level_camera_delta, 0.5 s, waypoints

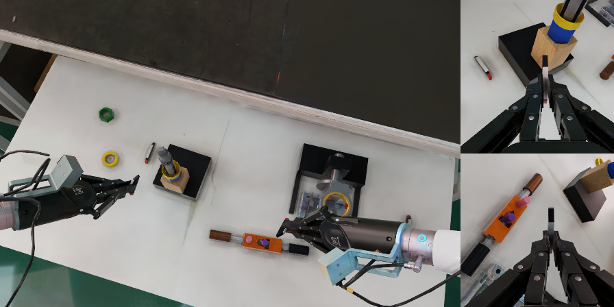R 126 797 131, -73 65 23, -33 -62 71, 6. L -229 812 224, 74 57 37, 57 -23 -79, 6. Camera 931, 0 94 35, 100 0 0

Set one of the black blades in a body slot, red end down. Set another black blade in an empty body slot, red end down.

R382475553472537548494 L537468497540482473494
